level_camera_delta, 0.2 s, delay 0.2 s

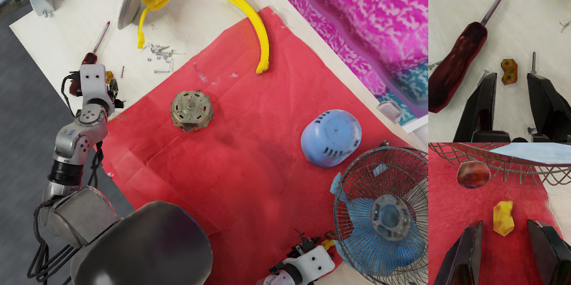R 233 937 -24, 73 51 45, 53 0 -85, 37. L -244 914 348, -1 61 79, 100 1 1, 28. Camera 949, 0 98 22, 100 0 0

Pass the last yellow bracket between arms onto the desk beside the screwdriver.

R502503502500499500499 L498502498498499499501
